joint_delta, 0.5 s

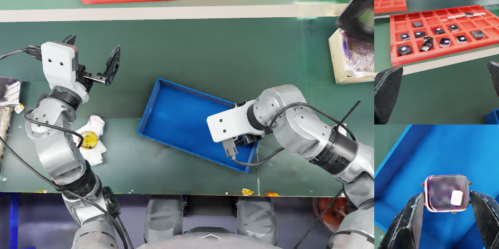R joints -48 -41 49 -13 -1 36 73, 230 -44 48, -15 42 -90, 95 31 -1, 44. L joints -27 21 25 -27 4 65 -44, 372 209 169, 92 -27 -30, -28 -96 2, 82. Camera 148 7 700, 14 6 -99, 1 -100 -6

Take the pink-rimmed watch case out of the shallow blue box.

R580348413384566480511476
